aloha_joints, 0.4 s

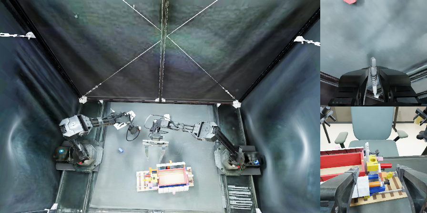R joints -20 42 -16 76 101 -121, -44 28 181, -99 5 -13, 4 100 3, 61. L joints 34 8 32 29 58 61, 249 263 56, 29 31 -91, -71 70 1, 10. Camera -229 15 1235, 45 -1 -89, 2 -100 2
[0.588, 0.142, 0.561, 0.502, 1.008, 1.056, 0.16, -0.351, 0.727, -0.278, 1.325, 1.765, -2.105, 0.98]

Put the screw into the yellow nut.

[0.501, -0.148, 0.677, 0.556, 0.976, 0.851, 0.00, -0.351, 0.727, -0.278, 1.325, 1.765, -2.105, 0.99]
